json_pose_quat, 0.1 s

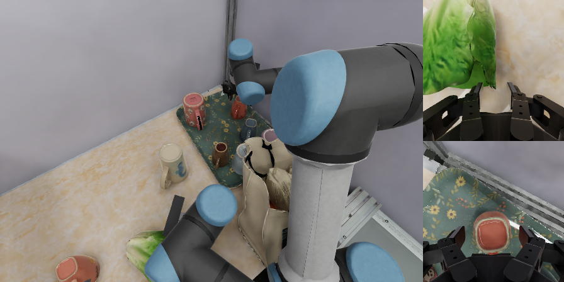R 640 -508 86, 12 -23 -97, -88 -47 0, 75. L 322 -45 71, 18 19 -96, 67 -74 -2, 34. Camera 150 1 757, 48 -35 -81, -60 -80 0
{"right": {"position": [0.640, -0.508, 0.086], "rotation": [0.067, 0.849, -0.511, 0.113], "gripper": 0.075}, "left": {"position": [0.322, -0.045, 0.071], "rotation": [0.057, -0.924, -0.357, -0.120], "gripper": 0.034}}

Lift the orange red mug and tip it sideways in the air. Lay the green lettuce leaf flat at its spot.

{"right": {"position": [0.639, -0.507, 0.065], "rotation": [0.067, 0.850, -0.511, 0.111]}, "left": {"position": [0.326, -0.042, 0.058]}}
